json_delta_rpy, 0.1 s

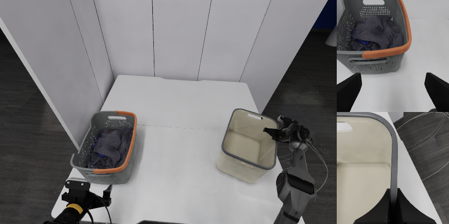R 540 -527 187, 50 -14 -85, -39 -92 -8, 5. L 173 293 266, 80 -5 -60, -4 -100 3, 92. Camera -66 24 938, 70 3 -71, 8 -100 3

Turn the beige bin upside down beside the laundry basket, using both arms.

{"right": {"position": {"x": -4.2, "y": 12.6, "z": 0.2}, "rotation": {"roll": -0.1, "pitch": 0.0, "yaw": 0.9}, "grip": 0.00}, "left": {"position": {"x": 12.4, "y": -4.3, "z": 1.3}, "rotation": {"roll": -0.4, "pitch": 1.1, "yaw": -0.1}, "grip": 0.86}}
